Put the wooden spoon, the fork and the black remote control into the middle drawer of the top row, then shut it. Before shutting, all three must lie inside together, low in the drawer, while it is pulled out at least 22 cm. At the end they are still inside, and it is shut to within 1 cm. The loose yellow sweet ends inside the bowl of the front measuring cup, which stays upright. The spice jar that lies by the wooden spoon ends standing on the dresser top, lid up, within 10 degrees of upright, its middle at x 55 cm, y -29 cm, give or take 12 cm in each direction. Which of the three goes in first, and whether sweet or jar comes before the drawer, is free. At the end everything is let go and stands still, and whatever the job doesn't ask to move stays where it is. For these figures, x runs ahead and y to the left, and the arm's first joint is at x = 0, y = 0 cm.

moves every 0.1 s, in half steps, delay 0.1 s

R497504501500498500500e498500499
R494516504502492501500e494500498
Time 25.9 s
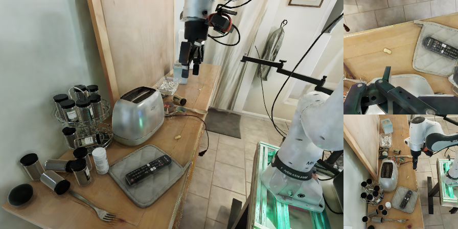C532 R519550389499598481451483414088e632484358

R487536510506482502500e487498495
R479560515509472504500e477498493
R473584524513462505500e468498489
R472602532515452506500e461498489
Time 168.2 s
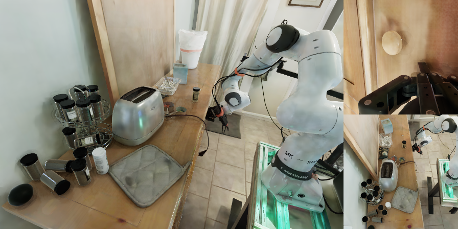C532 R559664501426563522440422518001e625523433

R489508500500506496500
R489508500500506496500
R489508500500506496500
R489508500500506496500
R489508500500506496500
R489508500
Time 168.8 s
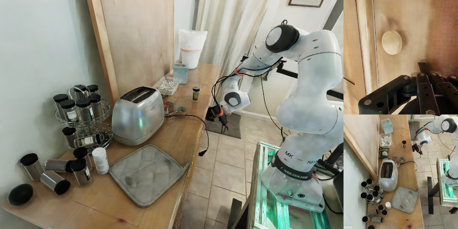C532 R559665502427564523439423520001e624523433

R490506498
R490504498
R490502498
R490502498
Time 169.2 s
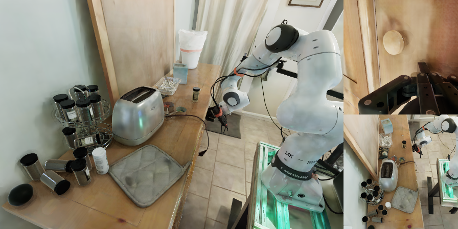C532 R559665502428565524438424521001e624523433

R490502498
R490502498
R490502498
R490502498
R490502498
R490502498
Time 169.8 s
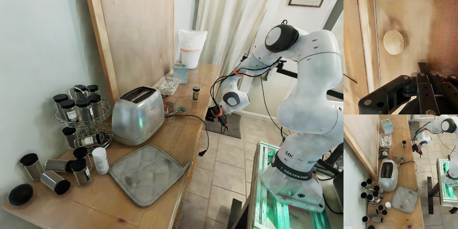C532 R559665502428565524438424521001e624523433

R513502490
R535502484
R563498474499498502540
R586494468499498502540
R589492467499498502540
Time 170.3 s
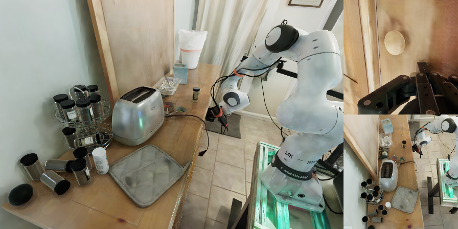C532 R561666501428565524439424520011e625523433

R595486463499498502539
R587478460498496499531
R580472457498496499522
R574470456499494497513
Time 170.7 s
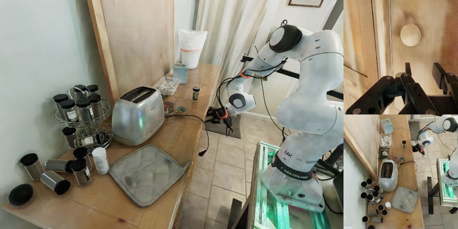C532 R569667500427564525440423521041e629523432

R561470460499494497505
R557472460498494499500
R553474461
R554476462
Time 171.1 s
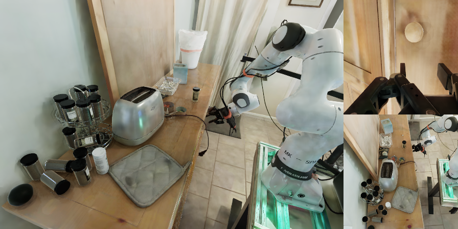C532 R573665499427564525440423520050e630521431

R557478460
R557478460
R556476462
R549478464
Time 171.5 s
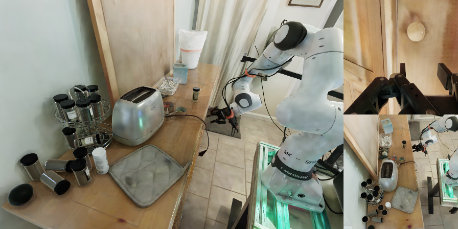C532 R576664498427564525440423520050e631520430

R542478465
R538480466
R535482467
R535482467
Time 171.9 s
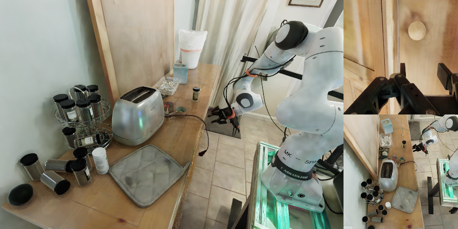C532 R577664498427564525440423520050e632519429

R537482467
R537482467
R537482467
R537482467
R537482467
R533482472
R522486479
R508490486
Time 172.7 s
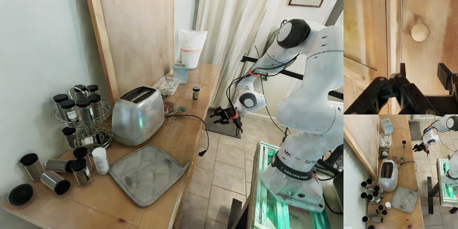C532 R582662495427564524439423519050e633517428

R497496490
R494500493
R495502496
R495504496
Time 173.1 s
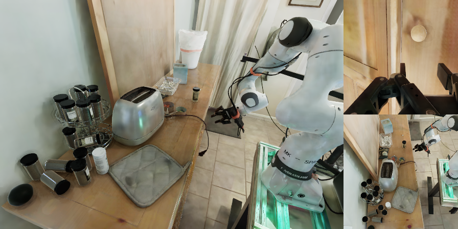C532 R582661494427564524439423519050e633516427

R496504498
R496502498
R496502498
R496502498
R496502498
R496502498
R496502498
R496502500
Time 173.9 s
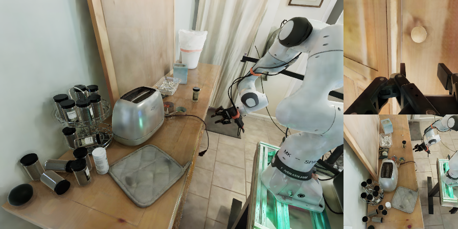C532 R582661494427564523439423520050e633516427

R496502500
hold
hold
hold
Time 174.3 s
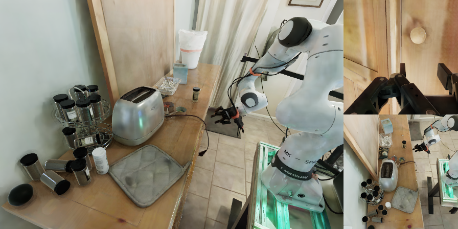C532 R581661494427564523439423520050e633516427

hold
hold
hold
hold
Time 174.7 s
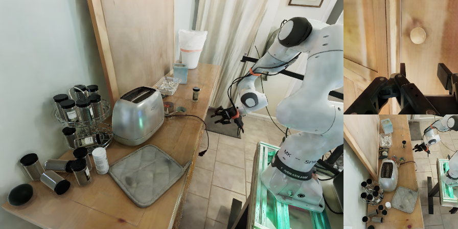C532 R581661494427564523439423520050e633516427

hold
hold
hold
hold
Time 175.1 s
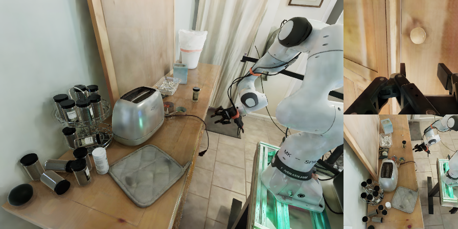C532 R581661494427564523439423520050e633516427

hold
hold
hold
hold
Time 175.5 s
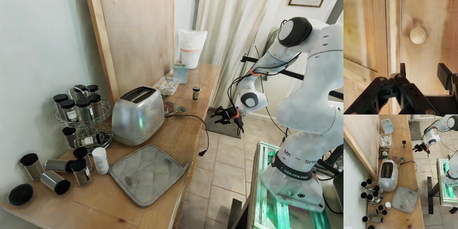C532 R581661494427564523439423520050e633516427

done
